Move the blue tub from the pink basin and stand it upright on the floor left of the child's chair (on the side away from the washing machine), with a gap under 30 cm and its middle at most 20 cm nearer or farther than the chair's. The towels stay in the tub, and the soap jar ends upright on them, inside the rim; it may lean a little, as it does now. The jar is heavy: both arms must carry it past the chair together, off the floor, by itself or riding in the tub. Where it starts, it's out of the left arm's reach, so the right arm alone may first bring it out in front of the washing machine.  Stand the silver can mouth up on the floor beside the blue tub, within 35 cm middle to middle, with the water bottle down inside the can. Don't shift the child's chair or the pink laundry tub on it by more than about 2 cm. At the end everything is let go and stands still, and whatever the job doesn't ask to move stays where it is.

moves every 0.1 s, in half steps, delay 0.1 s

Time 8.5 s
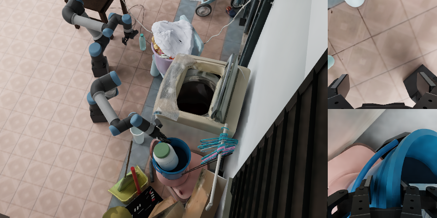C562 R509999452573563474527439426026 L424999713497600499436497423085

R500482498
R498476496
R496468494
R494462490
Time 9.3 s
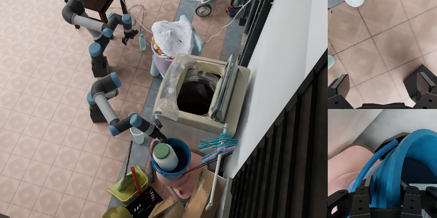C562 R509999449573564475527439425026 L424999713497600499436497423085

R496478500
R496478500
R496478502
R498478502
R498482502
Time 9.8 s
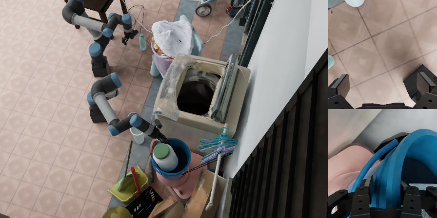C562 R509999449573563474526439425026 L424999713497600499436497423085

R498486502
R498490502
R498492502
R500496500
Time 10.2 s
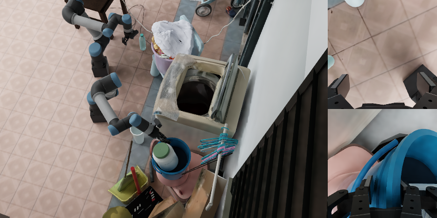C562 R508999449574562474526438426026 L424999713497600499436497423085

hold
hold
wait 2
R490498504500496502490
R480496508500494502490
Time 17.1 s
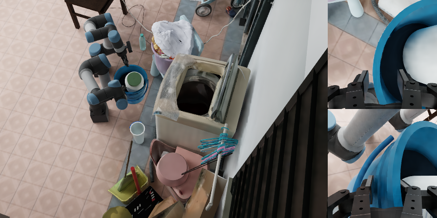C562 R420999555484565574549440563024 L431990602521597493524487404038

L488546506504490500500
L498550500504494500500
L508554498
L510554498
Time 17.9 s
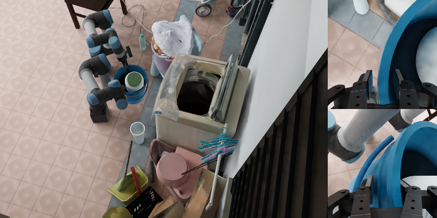C562 R420999555484565574549440563024 L432999603521598495529489405028

L500502500502500500488
L500502500502500500494
L500504498500500500491
L500504500
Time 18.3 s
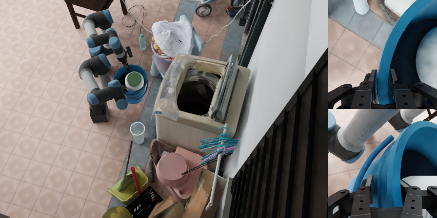C562 R420999555484565574549440563024 L431999603522598495528489405016

L500504500502500500490
L502502500502500500491
L502500500502500500485
L502500500502500500485
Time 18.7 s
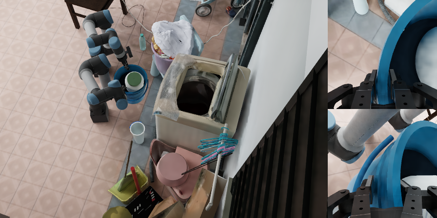C562 R420999555484565574550440563024 L431999603522598495528489405015

L500496500502500500485
L500494500
L502494500
hold
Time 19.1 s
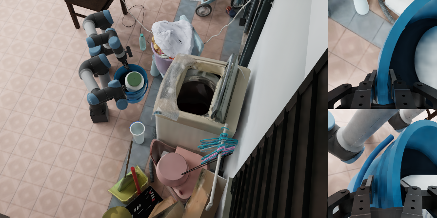C562 R420999555485565575550440563023 L431999603521598496528489405014

hold
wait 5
R496502510 L500502512
R494502522496502500490 L498502524498500498490
R490502538 L496504540496502498490
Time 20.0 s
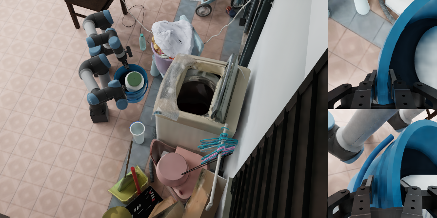C562 R420999557485565575550440562024 L431999605521598496528489405014

R488502546494502498490 L496504548
R485502564494502498490 L497506564496504498490
R483504576494502498490 L495508578494504498490
R481504596494504500490 L493510596494504498490
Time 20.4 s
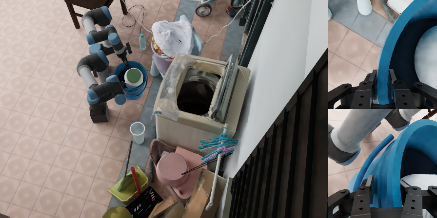C562 R418999567487567573551441563024 L430999615522597493526487404014

R479506606494504500490 L491510608494504498490
R475506624494506500490 L489510624496504498490
R473508636496506500490 L487510634498506500490
R473510646498506500490 L487508644500506500490
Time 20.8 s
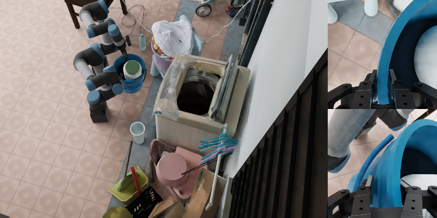C562 R414999588490569572553442562024 L427999635522597489523484404014

R473512650498506500490 L489508648500506500490
R475512650498506500490 L491510648498506498490
R475514650498506500490 L491512648498506498490
R477514650498506500490 L493512648500506498490
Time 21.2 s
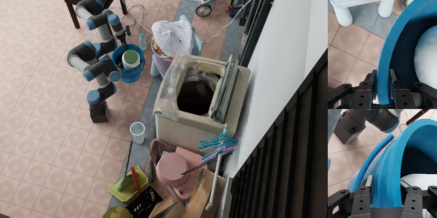C562 R410999615493569572556442560024 L425999662521597488518484403014

R479514652498506500490 L495512648500506500490
R481516652498506500490 L499512650500506500490
R483516652498506500490 L499514648498506500490
R487518650498506498490 L503514648500508498490
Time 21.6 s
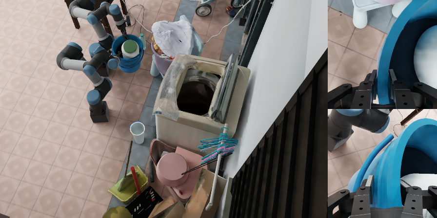C562 R407999643496569573559443557024 L425999688520597488514485402014

R489518650498506498490 L507516648500506498490
R495518648 L511516644500506498490
R497518644500504500490 L513516640498506498490
R501518640500506500490 L519516638500506498490
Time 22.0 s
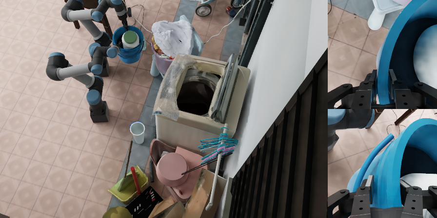C562 R406999669499569572560443556024 L425999714519597487510485402014

R503520640500508500490 L523518636500506498490
R509520640498506498490 L527520636500506498490
R513522642498506498490 L531522638500506498490
R519524644500506498490 L537522640500506498490
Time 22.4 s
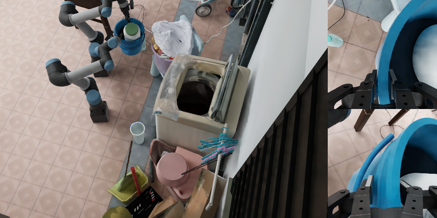C562 R408999694501569572563443553024 L429999738519597485506484401014

R523524648502508498490 L541524642500506496490
R529524648502506498490 L547524642500506496490
R531524648500506498490 L549526642500506496490
R537524648500506498490 L553528642502506498490
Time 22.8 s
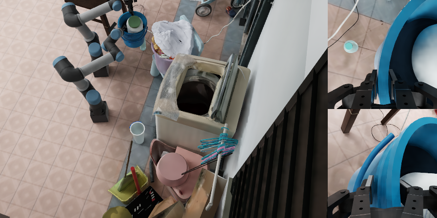C562 R412999717504569572565444551024 L435999760518597485502484401014

R537526646500508498490 L555530640500506498490
R543528644502508498490 L561532637502506498490
R545530644502506496490 L563534635500508498490
R549532642502506496490 L567538635502508496490
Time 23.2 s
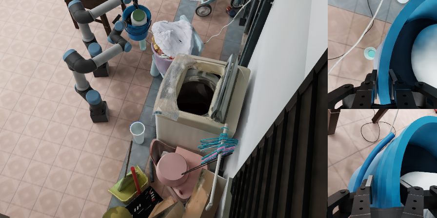C562 R421999746507570571568444548024 L445999788517597484498484401014

R549534640502506498490 L569540633500508496490
R553538638502506498490 L573544629500506498490
R555540636502506498490 L575546627500506498490
R557546633502506498490 L579552623500506498490
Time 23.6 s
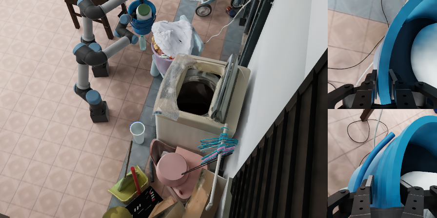C562 R431999770510570571569444546024 L457999811517597483494484402014

R559550629502506498490 L579558621502506498490
R563558623502506498490 L585566613502506498490
R567564619502506498490 L587570609502506498490
R567572605502506498490 L589580595500506498490
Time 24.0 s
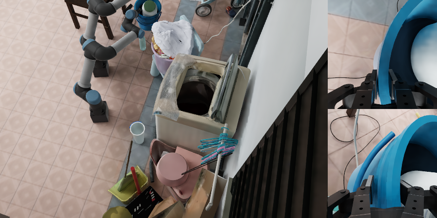C562 R444999792513570570571444543024 L471999832516597483490484402014

R569578595504506498490 L589584587500506498490
R567586577 L585594569
R567590569502504498490 L585594559500504496490
R562596549 L580600543
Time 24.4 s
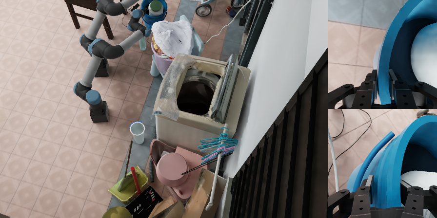C562 R457999806515570570572443541024 L485999846516597482487484402014

R562596541502504498490 L580602533
R558596525 L572602519500502498490
R554594522 L568596515
R546588514 L558592507
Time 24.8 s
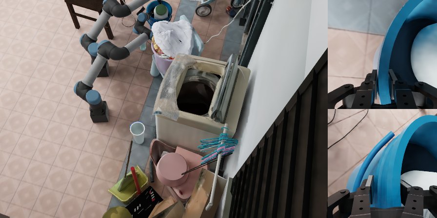C562 R468999811517570570572443539024 L496999850515597481486483402014

R540584512 L554588506
R532578508 L546580502
R526574508 L540576502
R520566506 L532568500
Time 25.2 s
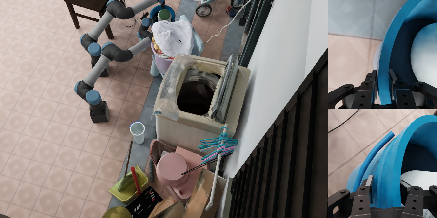C562 R475999812517570570572443539024 L503999851515597481486483402014

R514562506 L528564500
R510554504 L524556498
R506548506 L520550500
R502538506 L516540500
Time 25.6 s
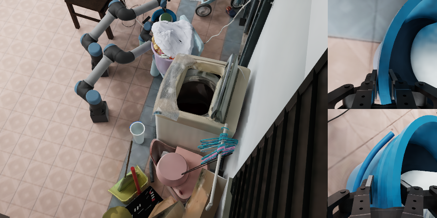C562 R477999812517570570572443539024 L506999851515597481486483402014

R500532506 L512536500
R498522504 L512524500
R498524502 L510524498
R498518502 L508518498
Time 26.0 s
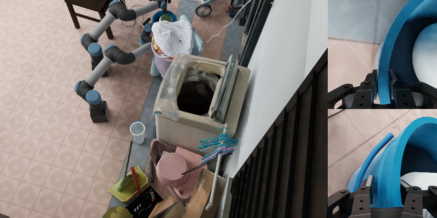C562 R478999812517569571572442539024 L507999851516597481486484402014

R498516502 L506516498
R498516500 L504514498
R498516498 L504514496
R498516498 L504514496
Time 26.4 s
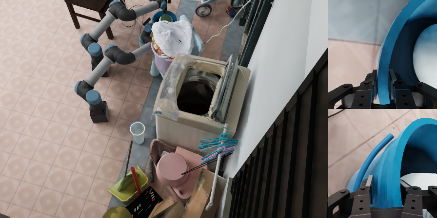C562 R478999812517568571572442539024 L507999851517597482485484402014

R498516498 L504514496
R498514500 L504512496
R498514500 L504512496
R498512498498502502514 L504510496500502500524
R498508498498502502514 L504506496500502502524
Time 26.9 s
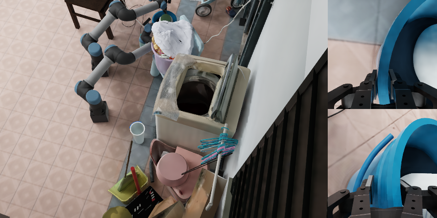C562 R478999813517568571572442539024 L507999851517597482485484402014

R498506498498502502526 L504504496500500502524
R500504500498500500520 L504502496500500502516
R500502500500500500512 L502504496
R500498502 L502502496
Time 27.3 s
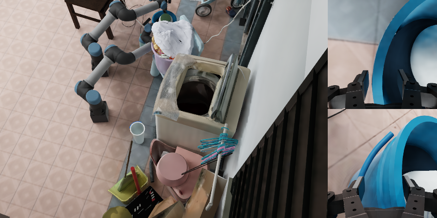C562 R477999812516569570572443539049 L507999851516597482485484402038

R500490492 L500490500
R498480482 L498478502
R496466468 L492458502
R494454460 L486444502
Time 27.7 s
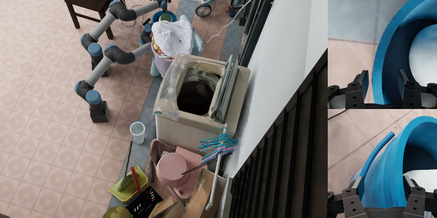C562 R477999810516570570572444540050 L507999852516597481485484402038

R494446452500502498500 L474438492502500500500
R492444448 L466442480504500500500
R491442432498504494500 L448450456506502502500
R491440416496506492500 L437452441508502504500
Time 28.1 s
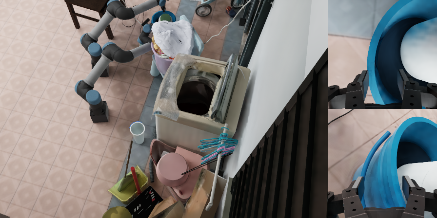C562 R475999800517570569572444540050 L501999849515597483485485402038

R489440390494510490500 L419460417510504506522
R489442376492512488500 L411462403510502506522
R487448362490514486500 L403470389510504508522
R489450358488516486500 L403474383510502508510
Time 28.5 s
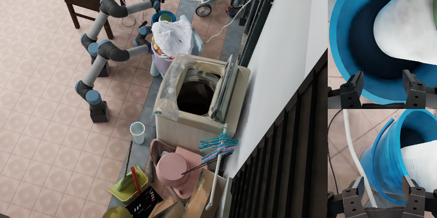C562 R472999779525573564571441539050 L485999833511599488484490402060

R489456352488516488500 L403482377510504508500
R489458350488514488500 L405486375510502508500
R487462348488512488500 L407490375508504508500
R485464346488512490500 L409494375508502508500
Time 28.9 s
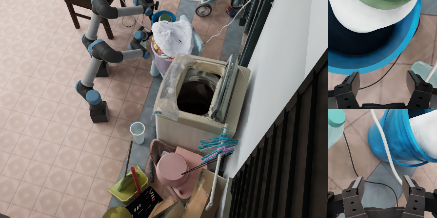C562 R469999752534576555571440538050 L468999811505600494483495402060

R485468346488510492490 L417498385508502506500
R485470346488510494490 L423500393508502506500
R485472346490508494491 L437506411506502504500
R483474346490508496500 L447508422504502504500
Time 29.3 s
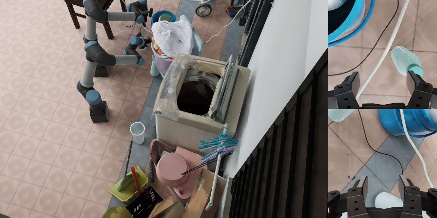C562 R465999725539579547571441539040 L453999791501600498481498402060

R481478344490506498500 L464518446
R481480346490506500500 L474524460504502504500
R481482344490504502500 L486530480
R481482346490504502500 L494530488
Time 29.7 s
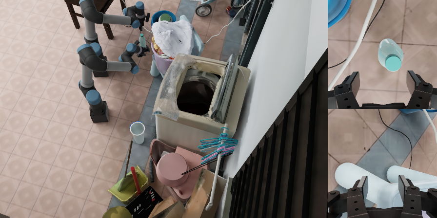C562 R461999697540582541572444541040 L448999784499600500480500402060

R479484344490502502500 L498520498
R479486346490502504500 L498512498
R479488344490502504500 L498504498
R479488346490502506500 L500504498
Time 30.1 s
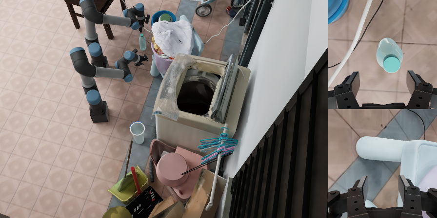C562 R457999670538586535574449544040 L448999783500600500480500402060

R479490344490502504500 L498504498
R479490344490502506500
R479492344490502506500
R479492344490502508500
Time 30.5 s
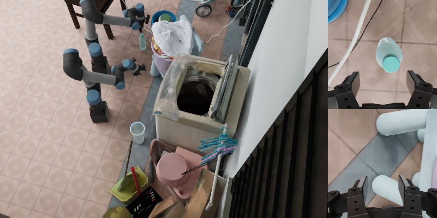C562 R453999642534589530577455546040 L448999783499600500480500402060

R477492344490500508500
R477492344490500508500
R477494344490500508500
R479496344490500508500
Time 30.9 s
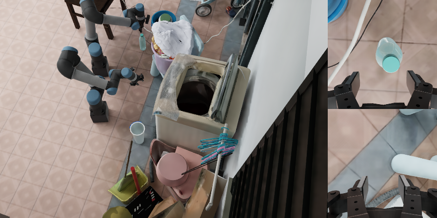C562 R449999615529593525579462549040 L448999783499600500480500402060

R479494344490500508500
R479492344490500508500
R479492342490500508500
R477492342488500508500
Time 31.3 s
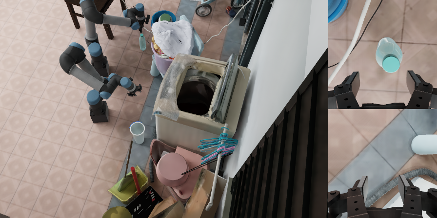C562 R444999587523595520580470551040 L448999783499600500480500402060

R477492340488500508500
R477492342488500510500
R479494340490500510500
R477494340488500510500
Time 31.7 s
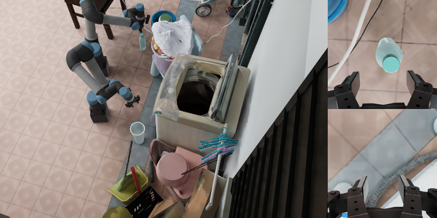C562 R440999560517597515582477553040 L448999783499600500480500402060

R477496342488500510500
R477496346488500510500
R479498358490500510500
R481498370490500508500
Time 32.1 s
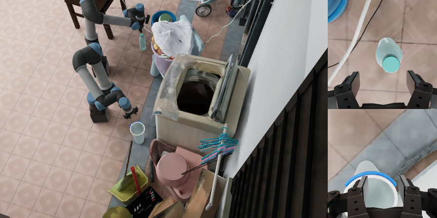C562 R436999533511599509583485555040 L448999783499600500480500402060

R485502392492500506500
R487506408492500506500
R491518436494500504500
R494526452
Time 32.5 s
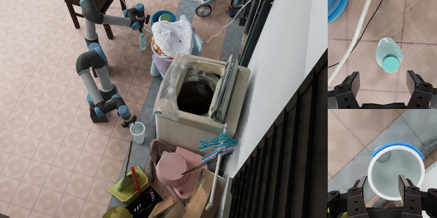C562 R433999517508600506583490555040 L448999783499600500480500402060

R496530474
R498528484
R498518496
R500508496
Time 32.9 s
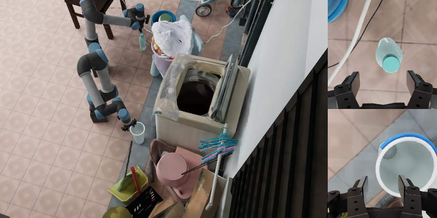C562 R433999514508600505583490556040 L448999783499600500480500402060

hold
R500500496
R500500496
R500500496
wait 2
